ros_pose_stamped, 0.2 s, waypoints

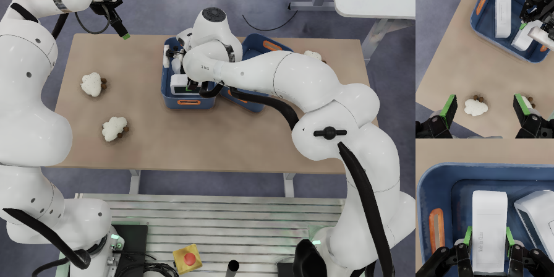R 549 106 70, 0 25 -97, 100 2 1, 47. L 604 318 276, 14 -22 -97, -85 -52 0, 82. Camera -193 26 1118, 44 1 -90, 3 -100 0
right_pose: {position: {x: 0.5486, y: 0.1064, z: 0.0696}, orientation: {x: -0.693, y: -0.709, z: -0.092, w: 0.089}}
right_gripper: {position: 0.0472}
left_pose: {position: {x: 0.6041, y: 0.3181, z: 0.2758}, orientation: {x: 0.865, y: -0.485, z: 0.113, w: 0.063}}
left_gripper: {position: 0.0820}

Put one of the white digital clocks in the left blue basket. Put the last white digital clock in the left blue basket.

right_pose: {position: {x: 0.5490, y: 0.1071, z: 0.0678}, orientation: {x: -0.694, y: -0.709, z: -0.092, w: 0.090}}
right_gripper: {position: 0.0657}
left_pose: {position: {x: 0.6039, y: 0.3180, z: 0.2760}, orientation: {x: 0.865, y: -0.485, z: 0.114, w: 0.062}}
